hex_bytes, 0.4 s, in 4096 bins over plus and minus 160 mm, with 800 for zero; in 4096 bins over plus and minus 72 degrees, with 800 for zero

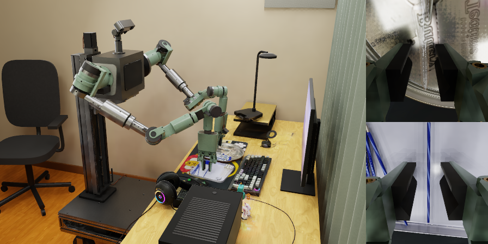R 123 831 1595, 0 100 1, 94 0 -34, 22. L 208 831 1892, -7 100 5, -58 1 -81, 22. Camera 859, 0 34 94, 100 0 0

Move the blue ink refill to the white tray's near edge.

7FD7FF831800800800AF0808809830800800800B00
